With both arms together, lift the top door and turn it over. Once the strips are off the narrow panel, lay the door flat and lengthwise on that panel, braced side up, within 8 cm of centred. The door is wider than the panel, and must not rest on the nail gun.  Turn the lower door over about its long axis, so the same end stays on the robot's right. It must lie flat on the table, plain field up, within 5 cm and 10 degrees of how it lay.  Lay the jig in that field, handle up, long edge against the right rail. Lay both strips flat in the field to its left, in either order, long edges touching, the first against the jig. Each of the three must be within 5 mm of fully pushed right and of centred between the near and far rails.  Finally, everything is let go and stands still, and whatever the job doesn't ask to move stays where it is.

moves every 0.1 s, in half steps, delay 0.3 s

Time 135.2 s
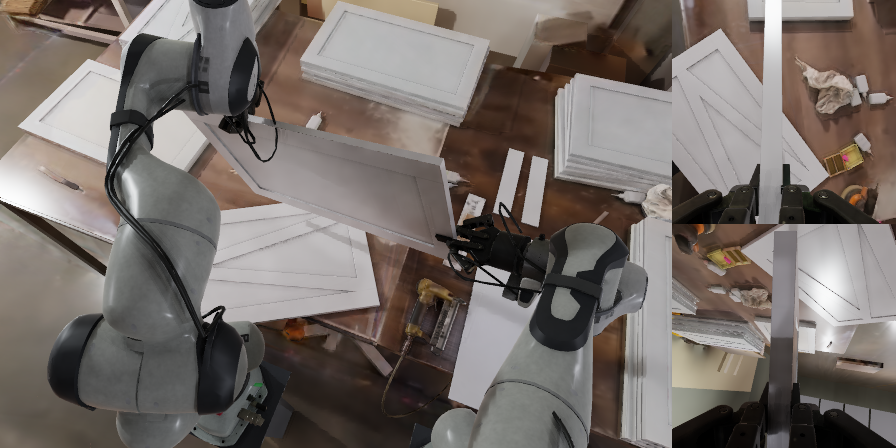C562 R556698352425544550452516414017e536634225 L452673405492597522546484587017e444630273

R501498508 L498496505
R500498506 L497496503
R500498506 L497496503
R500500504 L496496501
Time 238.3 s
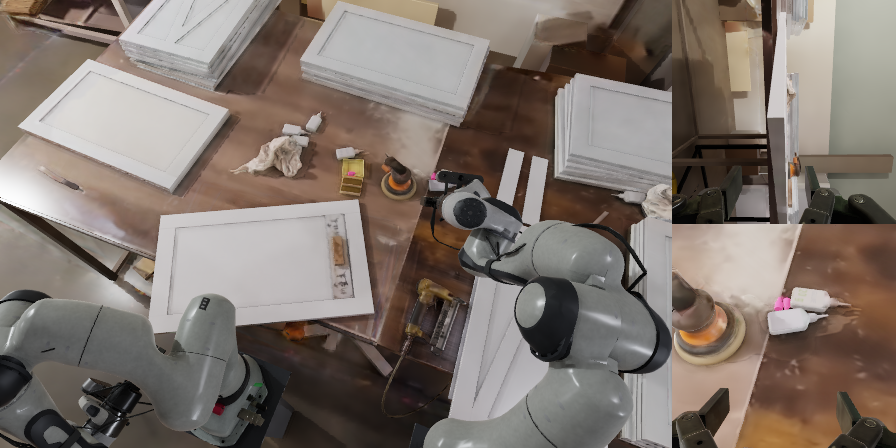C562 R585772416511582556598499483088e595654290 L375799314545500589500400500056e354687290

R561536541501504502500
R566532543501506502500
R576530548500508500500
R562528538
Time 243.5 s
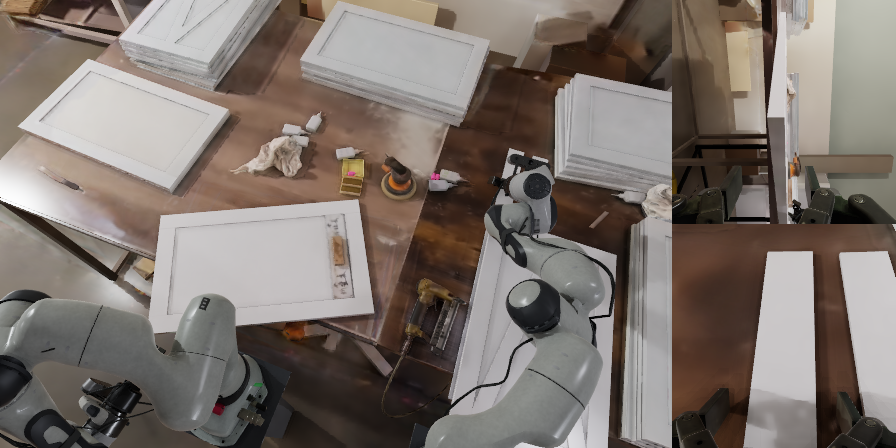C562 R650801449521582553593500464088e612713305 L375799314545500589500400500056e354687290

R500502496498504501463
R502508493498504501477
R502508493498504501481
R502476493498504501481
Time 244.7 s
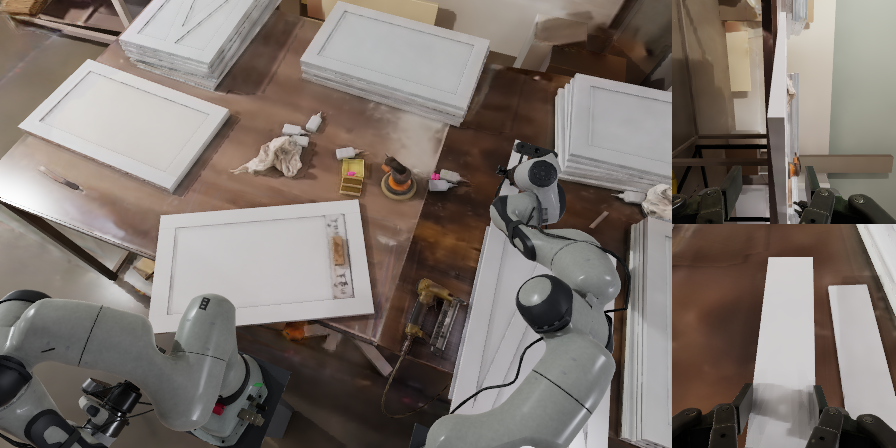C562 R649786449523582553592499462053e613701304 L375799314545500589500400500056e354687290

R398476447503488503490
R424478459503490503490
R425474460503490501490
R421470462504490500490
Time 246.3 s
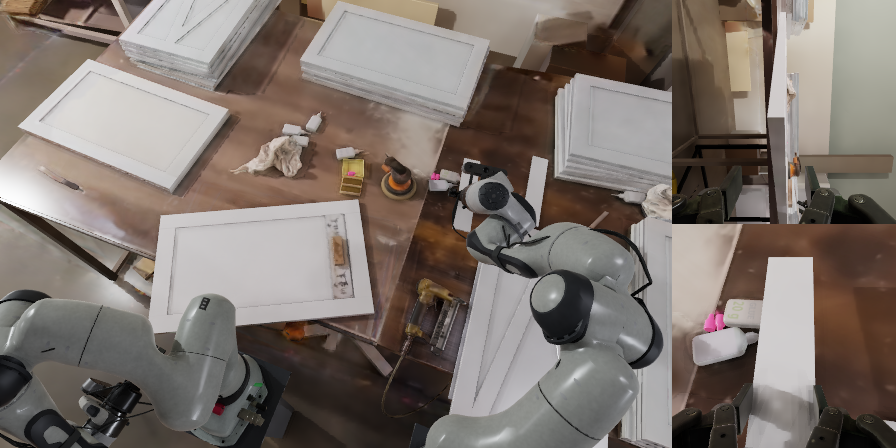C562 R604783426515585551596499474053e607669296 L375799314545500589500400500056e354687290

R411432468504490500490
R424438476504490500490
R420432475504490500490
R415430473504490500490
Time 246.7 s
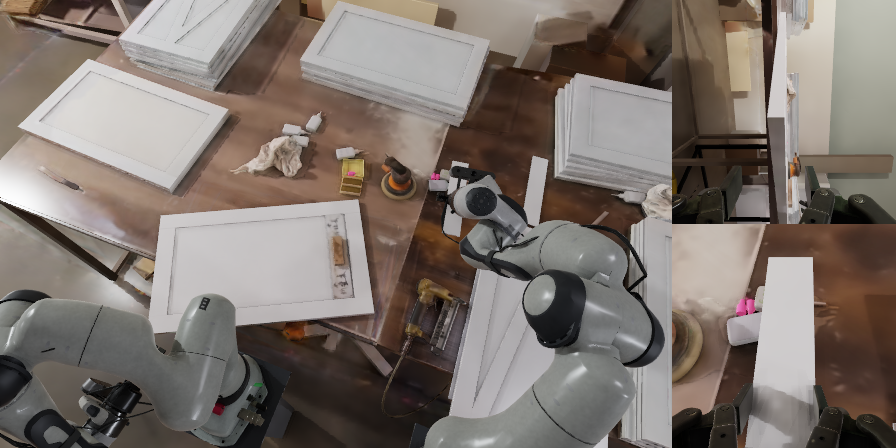C562 R595780421513585552597499476053e602662295 L375799314545500589500400500056e354687290

R407426469504490500490
R422434476503490501490
R419436473503492501490
R415440468503492501490
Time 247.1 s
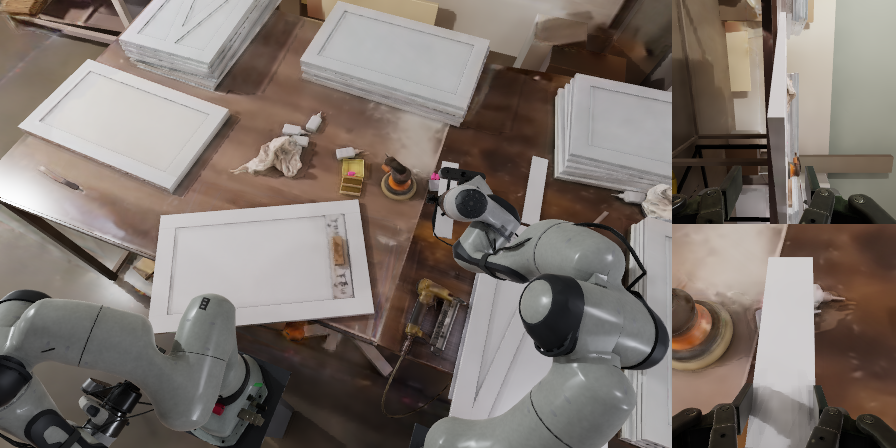C562 R585775417512585552598499479053e597656292 L375799314545500589500400500056e354687290

R405440464501492502490
R418446471501494502490
R416452470503494501490
R411458468503492501490
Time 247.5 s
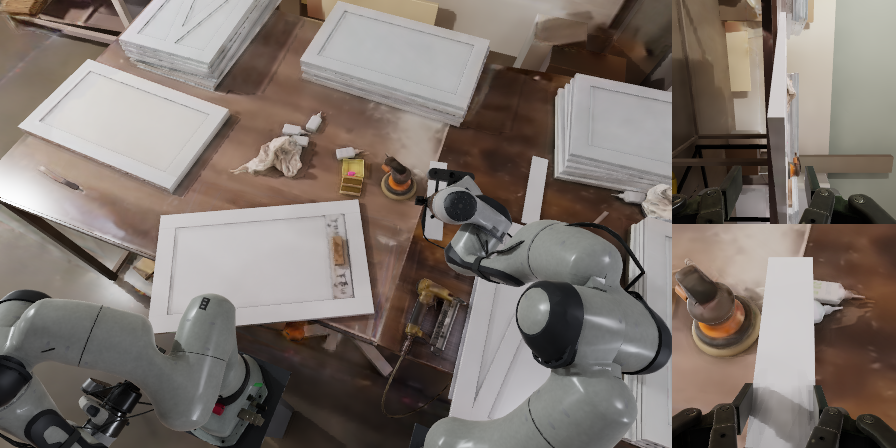C562 R575770413510584553599499483053e594651288 L375799314545500589500400500056e354687290

R400462463503490501490
R416462472503492501490
R414462471503492501490
R411464470504492500490
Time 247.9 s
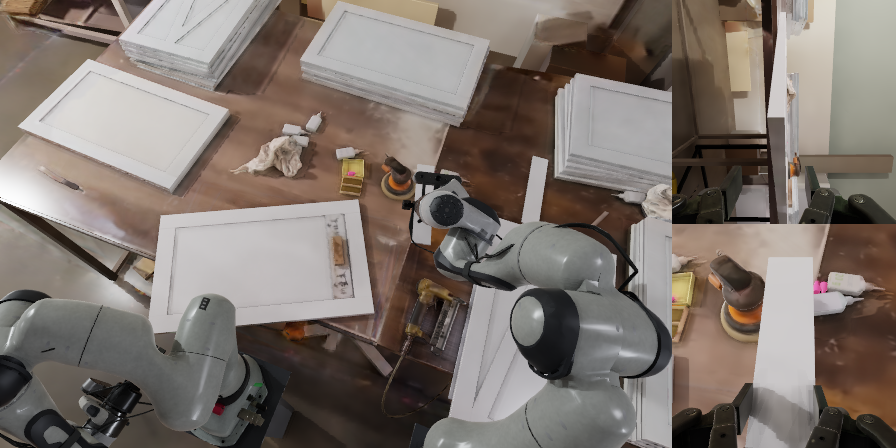C562 R565767408508585552599499486053e589647286 L375799314545500589500400500056e354687290

R401466465504490500490
R417466474504492499490
R415466473504490499490
R412466472506490498490
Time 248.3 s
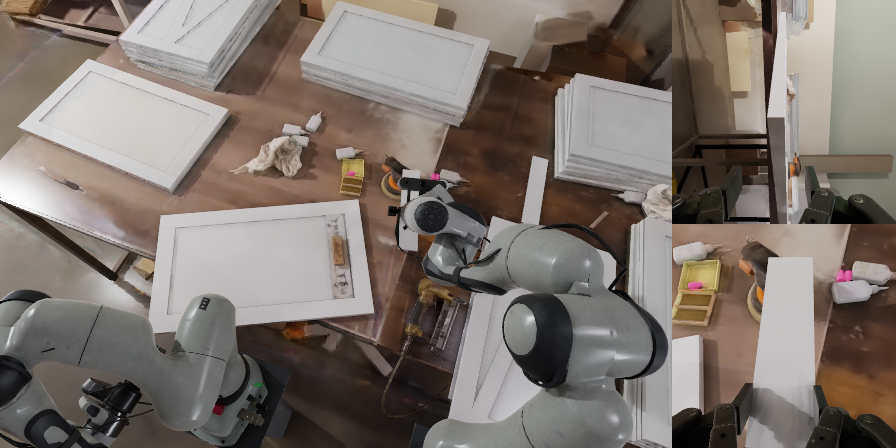C562 R554767403506586551599500488053e585645284 L375799314545500589500400500056e354687290

R402470467504490500490
R417470474506490500490
R415476475506490498490
R415482473506490498490
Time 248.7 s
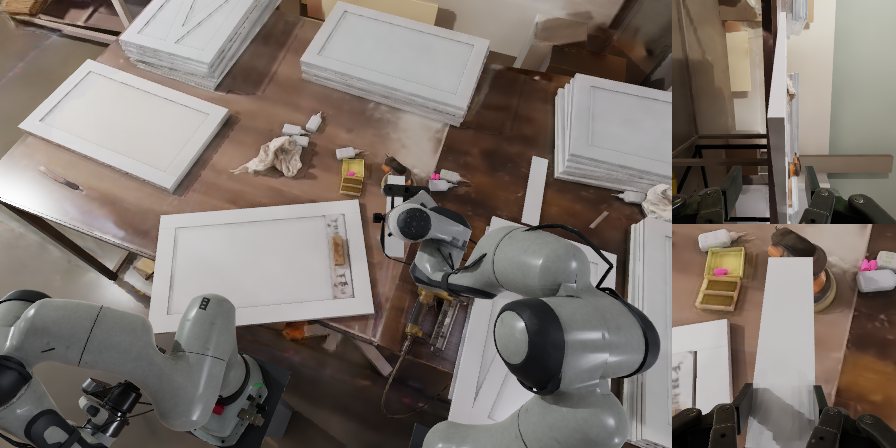C562 R541767397504586551600500492053e581643283 L375799314545500589500400500056e354687290

R405488470506490500490
R418484476504490500490
R417494479504490500490
R415504479504490500490
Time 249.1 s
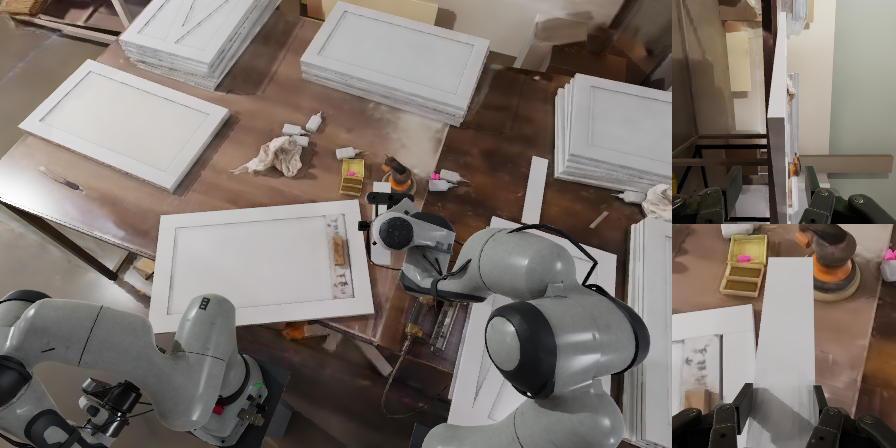C562 R532768393504586551600499494053e578642283 L375799314545500589500400500056e354687290

R407516476505488502490
R416514481503490503490
R411520481501490504490
R406526483502488506490
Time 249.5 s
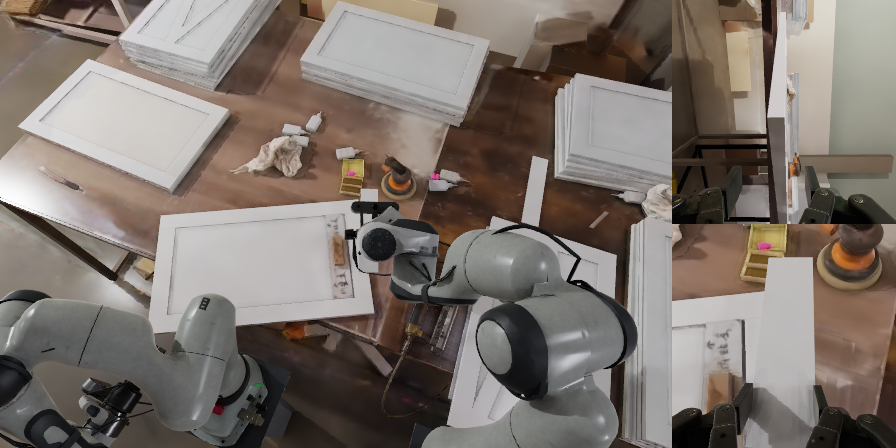C562 R524771388504586551600498496053e575642284 L375799314545500589500400500056e354687290

R396532480500488506490
R409524486500488506490
R401516487500488506490
R394508487500488506490
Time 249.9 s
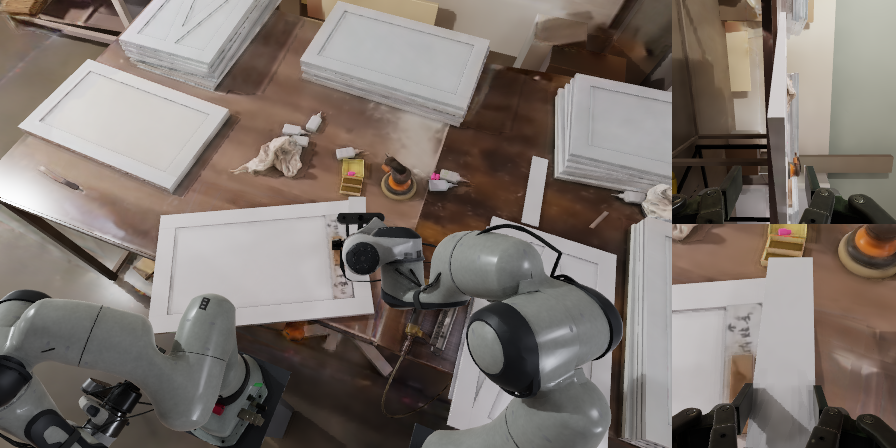C562 R515775382503586552600497499053e572644286 L375799314545500589500400500056e354687290

R382504483502488506490
R395498489502488506490
R394506487503488507490
R401512489501488508490
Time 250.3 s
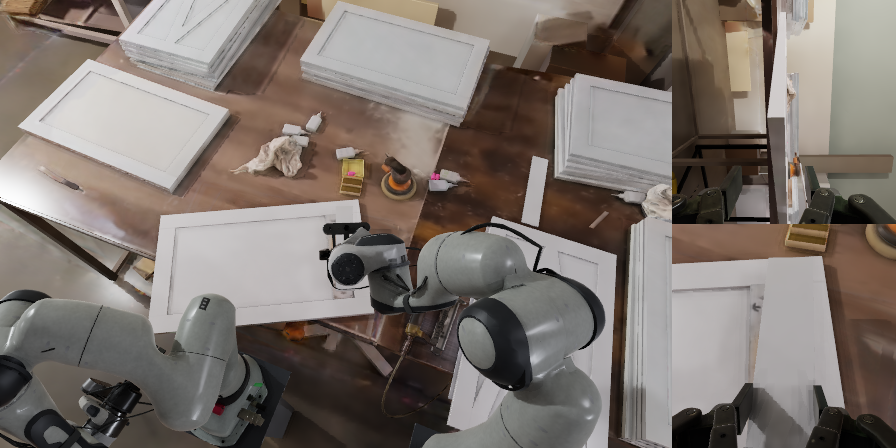C562 R506780378502586551600497502053e569646288 L375799314545500589500400500056e354687290

R403516488501490508490
R408518490498490507490
R421520496500492506490
R435520504500492506490
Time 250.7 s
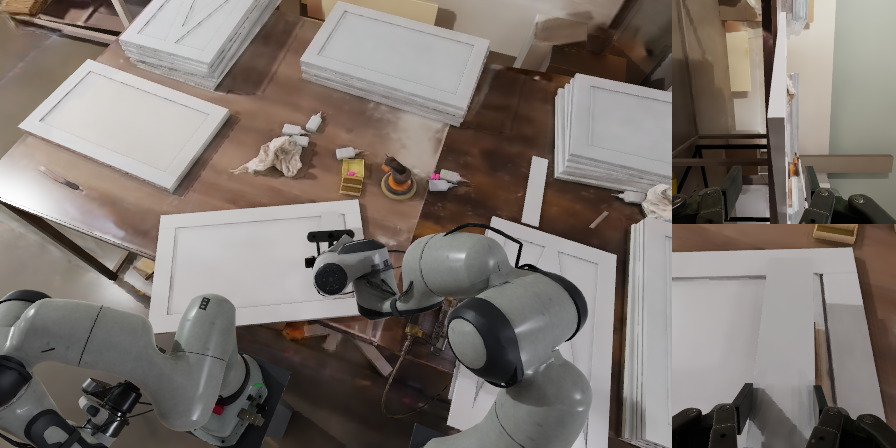C562 R495782373500586551600497505053e565648291 L375799314545500589500400500056e354687290

R445520506501494508490
R452518508501494508490
R454516509501494508490
R456514508500494506490
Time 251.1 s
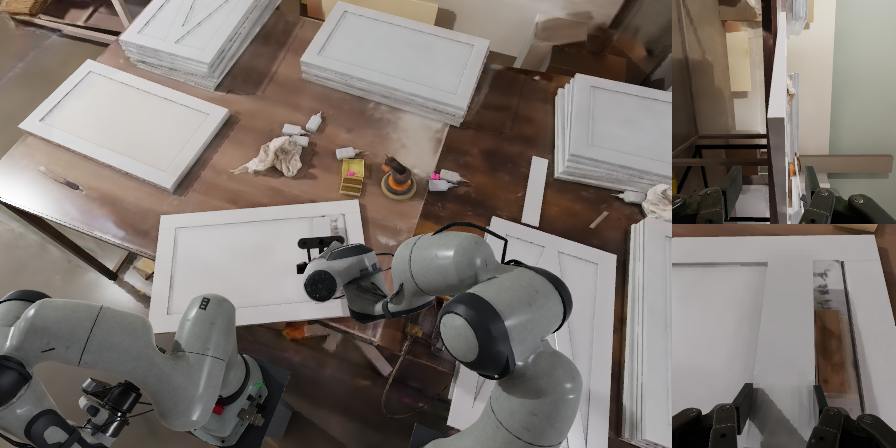C562 R491786371500586551600496506053e563650294 L375799314545500589500400500056e354687290

R453512507500494506490
R453510507500494506490
R453504507500494506490
R456500508500494506490
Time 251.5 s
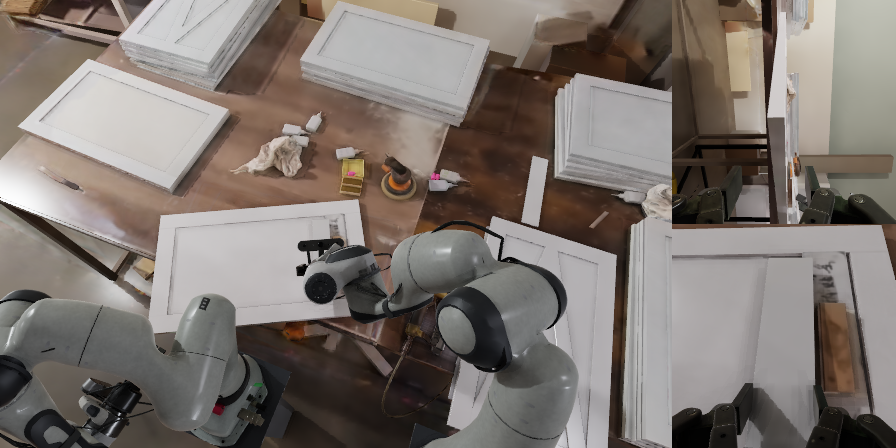C562 R490789371499586551600497506053e563653296 L375799314545500589500400500056e354687290

R458496508500494506490
R458494508502494506490
R458494508502494506490
R458494508500494506490
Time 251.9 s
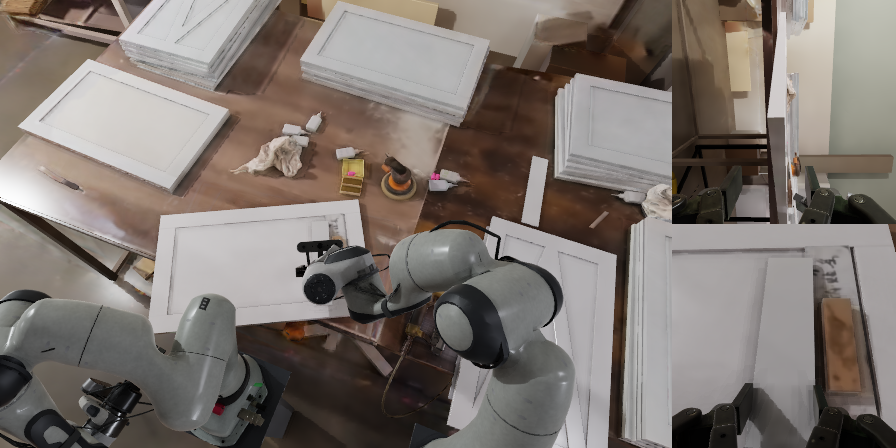C562 R489791371499586551600497506053e563654297 L375799314545500589500400500056e354687290

R464494505500494506490
R473498502500496504490
R485498499
R493500498
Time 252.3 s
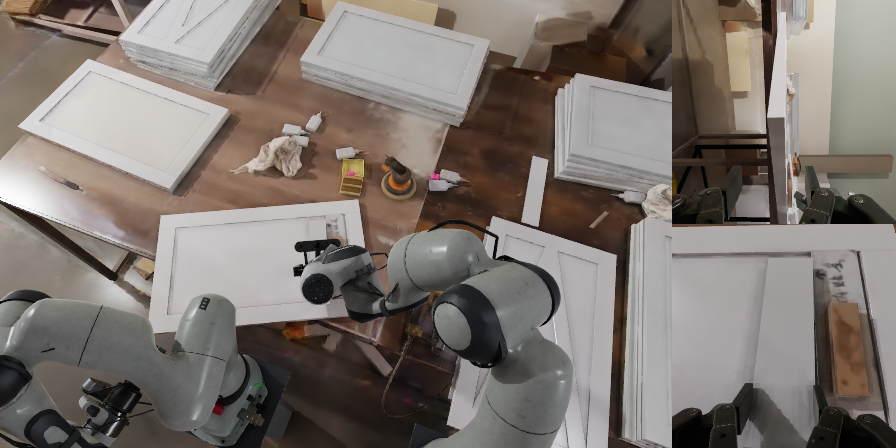C562 R487791372498586551600498507053e562655298 L375799314545500589500400500056e354687290

hold
hold
R504498499
R504498499
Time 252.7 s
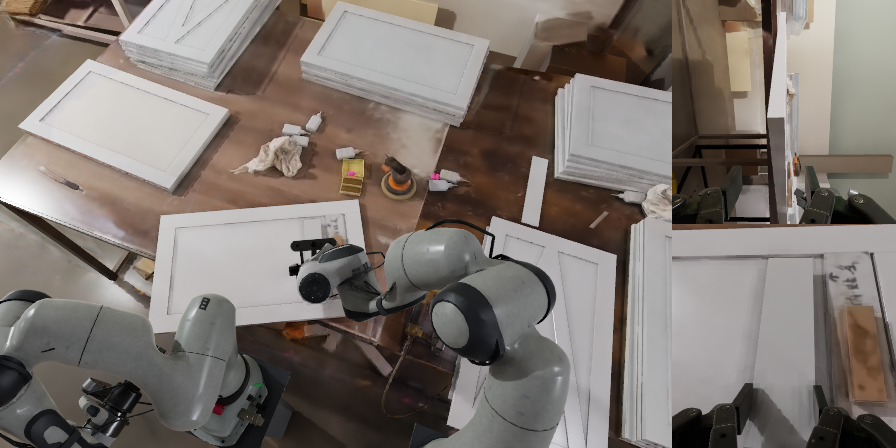C562 R484791372496586551600500508053e562656299 L375799314545500589500400500056e354687290

R504498499
R504498499
R504498499
R503500497
R503500497
R502500495
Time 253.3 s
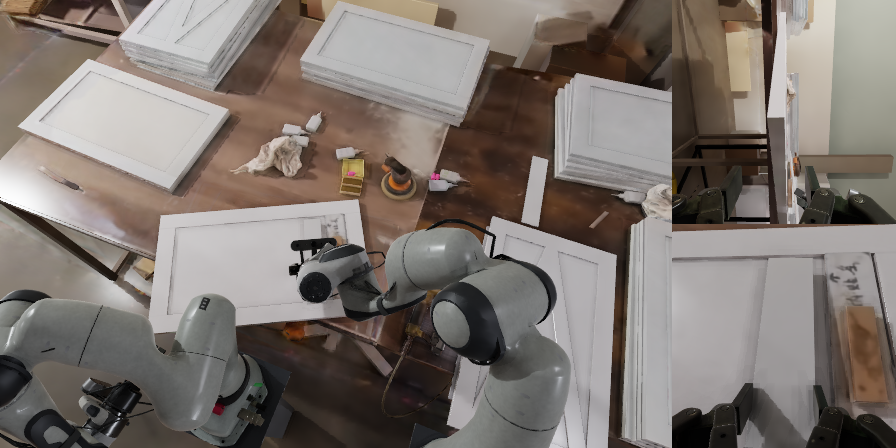C562 R484791373496586551600500508053e562656299 L375799314545500589500400500056e354687290

R502500495
R503500497
hold
hold
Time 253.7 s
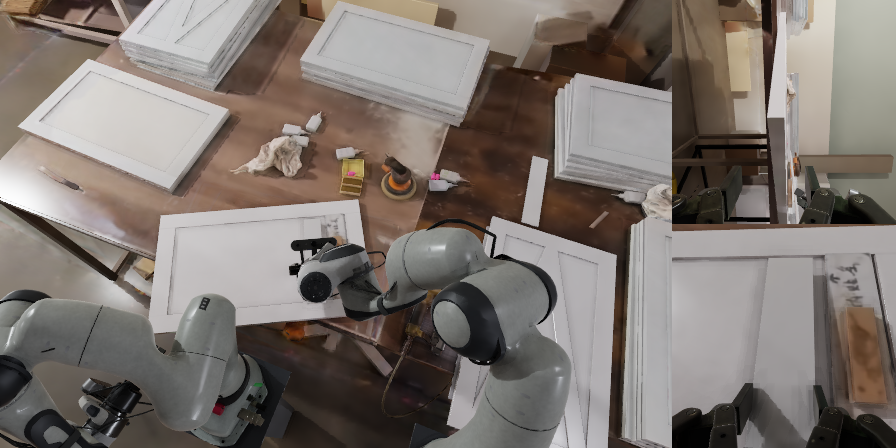C562 R484790373495586551600500509053e562656299 L375799314545500589500400500056e354687290

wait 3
R499504513
R499508526
R499516526
R497524520
R495534515
R494540511
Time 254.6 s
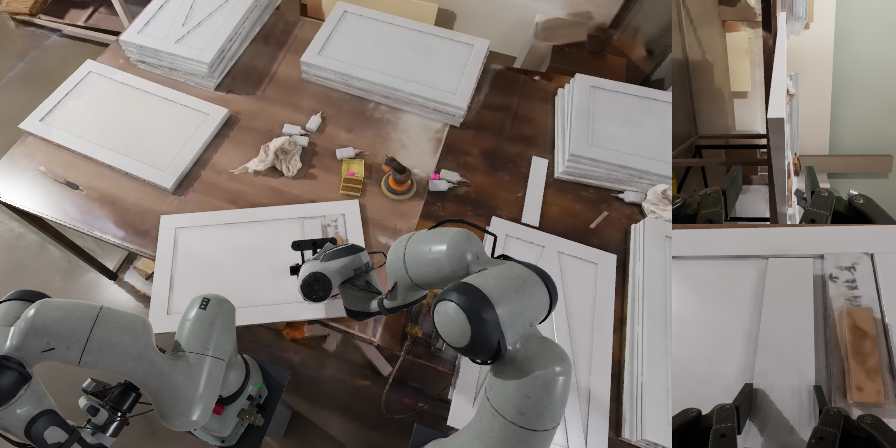C562 R485791373496586551600499509053e562656299 L375799314545500589500400500056e354687290

R494538513
R492534514
R491526516
R491520516
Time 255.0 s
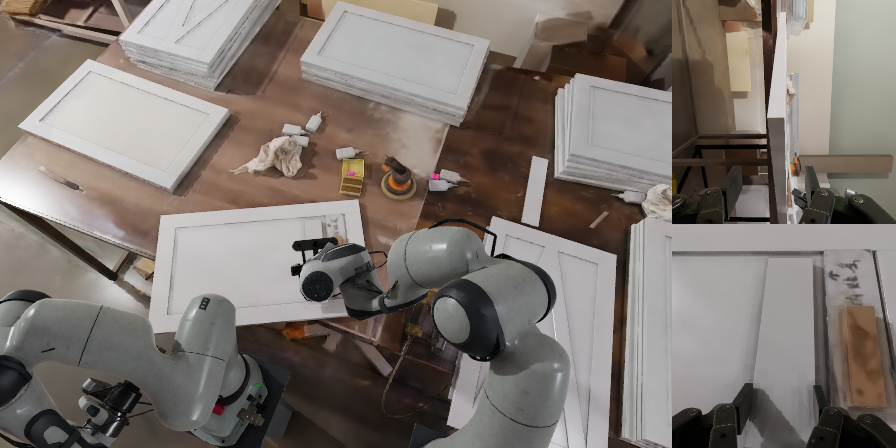C562 R485793373495586551599499510053e563658300 L375799314545500589500400500056e354687290

R493516520
R493514522
R493512526
R492512529
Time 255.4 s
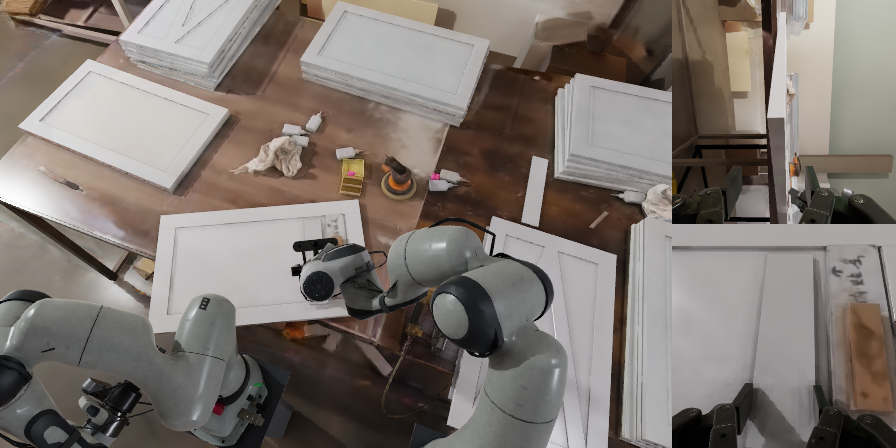C562 R485795374495586550599499511053e563659302 L375799314545500589500400500056e354687290

R491512531
R491514531
R490514530
R491516527
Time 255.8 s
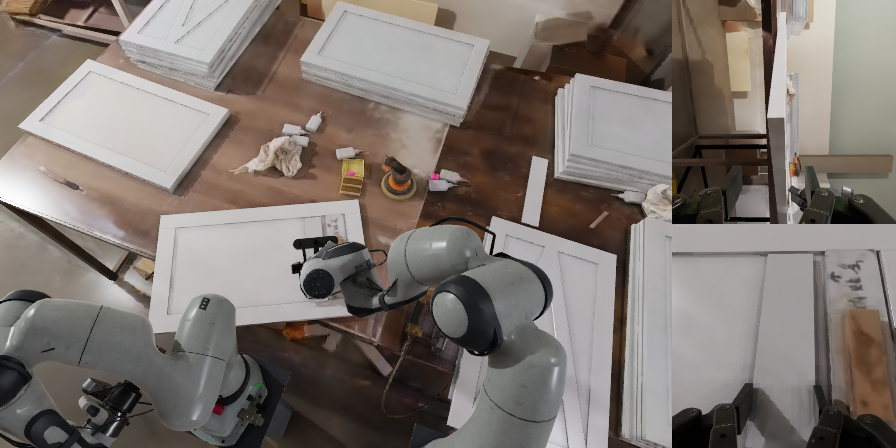C562 R485795376495586551599500510053e563660302 L375799314545500589500400500056e354687290

R492514529
R491512533
R493514531
R493516526
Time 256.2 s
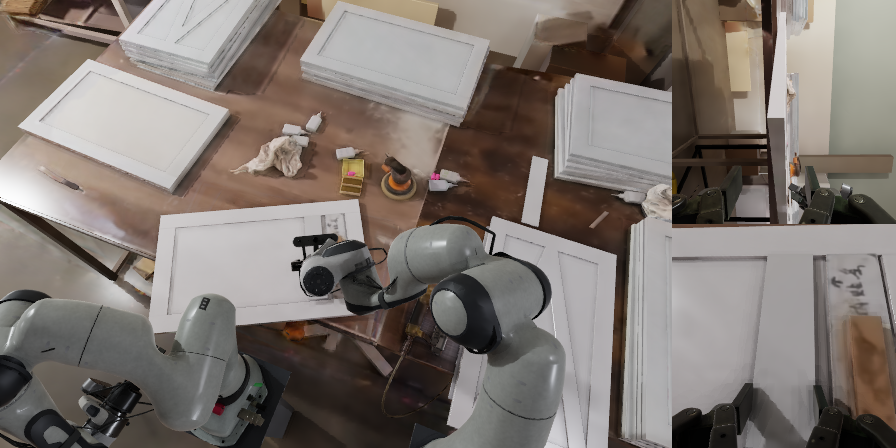C562 R485795378495586551599500510053e563661303 L375799314545500589500400500056e354687290

R493518522
R493520520
R495518515
R495518510
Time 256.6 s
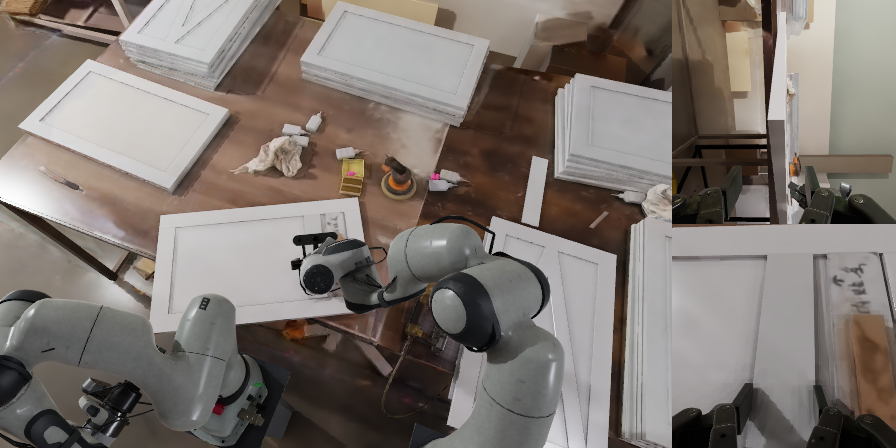C562 R484796379494586551599500511053e563662304 L375799314545500589500400500056e354687290

R495518510
R495516510
R495516510
R495516510
R494516511
R494516511
R494514511
R495510510
R497508508
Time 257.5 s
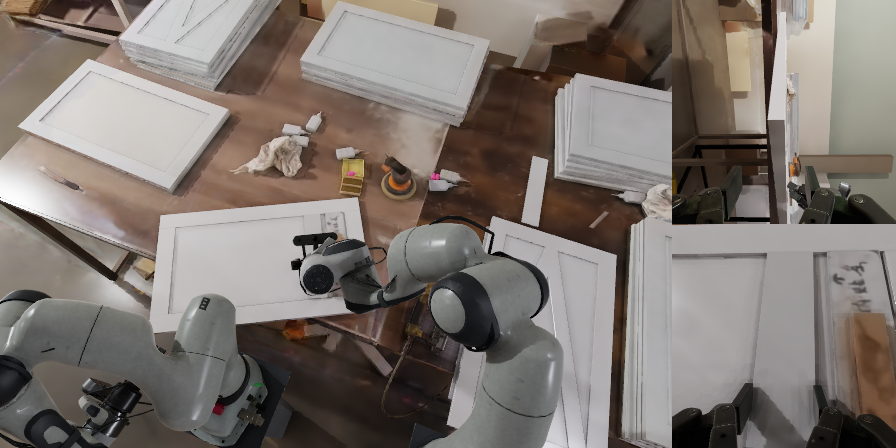C562 R484796379495586551599500511053e563663304 L375799314545500589500400500056e354687290

R500508504
R501508502
R503508501
R503508501
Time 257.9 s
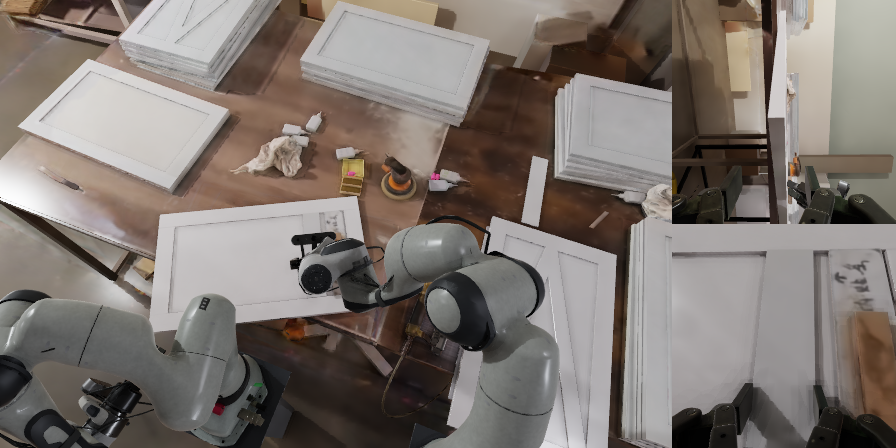C562 R483797380495586552599499511053e562663304 L375799314545500589500400500056e354687290

R504508499
R504508499
R504508499
R504508499
R504508499
R504508499
R504496494494500500490
R504484488491500499490
R504472483487498499490
R502460478487496499490
R502468478491494499490
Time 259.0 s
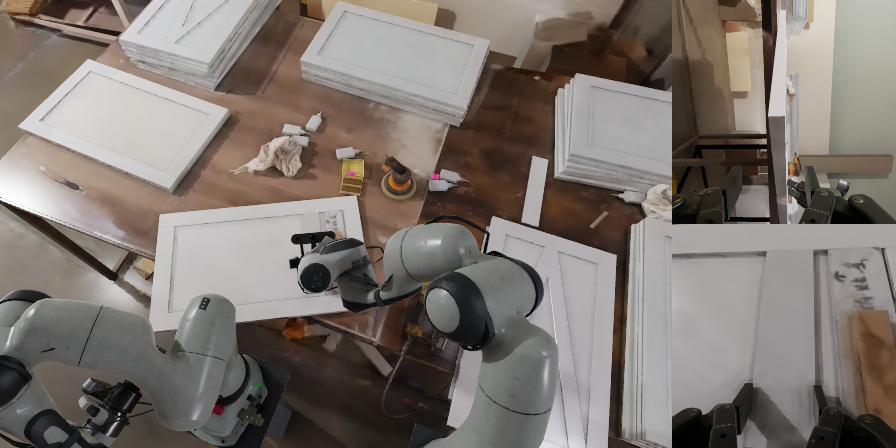C562 R483797381495586551600500509053e562664304 L375799314545500589500400500056e354687290

R507478478495494498490
R509492479497494499490
R511500479499494498490
R511504479499494498490
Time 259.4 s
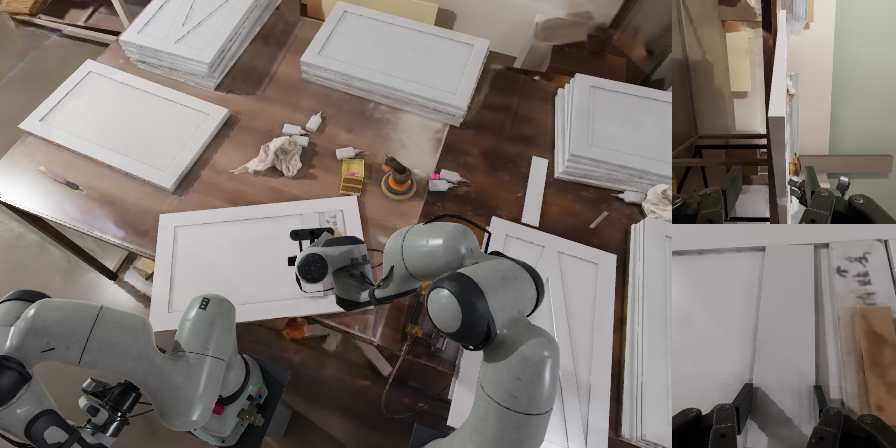C562 R482796380496589546600501508053e562663304 L375799314545500589500400500056e354687290

R509508479499494498490
R509506484499494498490
R509506484499494498490
R508504488499494498490
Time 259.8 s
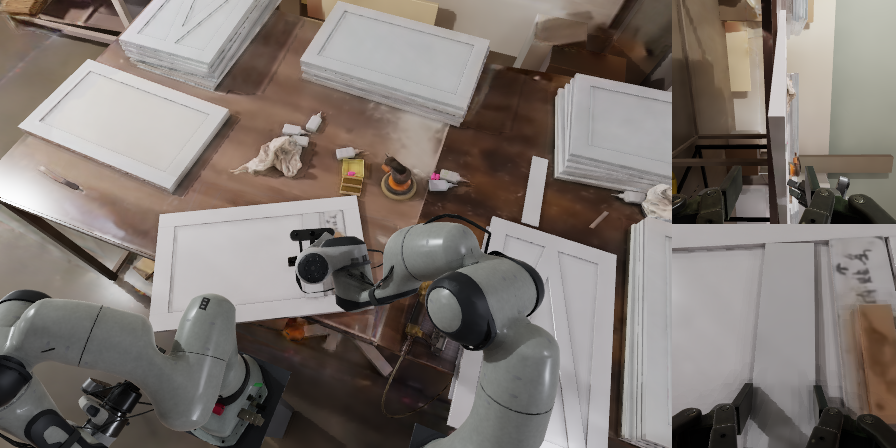C562 R482796380496589545600501508053e562664305 L375799314545500589500400500056e354687290

R508504493499494498490
R506502500499494498490
R507502506499494498490
R506502510499494498490
R504500511499492498490
R501496515499494498490
R500496517499494498490
R501496519
